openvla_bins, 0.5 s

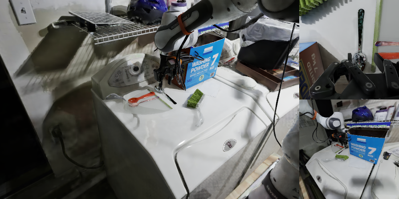R 80 -81 945, -3 82 57, -85 29 -45, 51. Camera 539, 3 -82 -57

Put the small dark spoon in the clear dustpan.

128 128 128 128 128 128 150
